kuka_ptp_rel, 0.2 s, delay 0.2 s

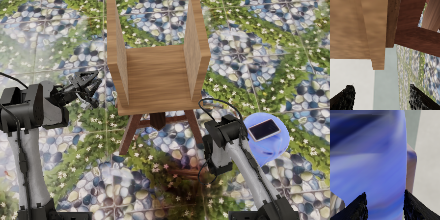R joints 20 190 74 68 76 -47, 339 -365 177, 48 -86 -16, 16 -10 98, 35. L joints 9 154 70 81 62 92, 513 241 425, 60 -80 -1, -2 0 -100, 57. Camera -4 -7 1288, 41 -1 -91, 0 -100 1

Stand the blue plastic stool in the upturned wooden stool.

R: PTP_REL {A1 -0.24, A2 -0.28, A3 -0.28, A4 -0.32, A5 -0.37, A6 0.07}
R: GRIP(0.0)
L: GRIP(56.5)
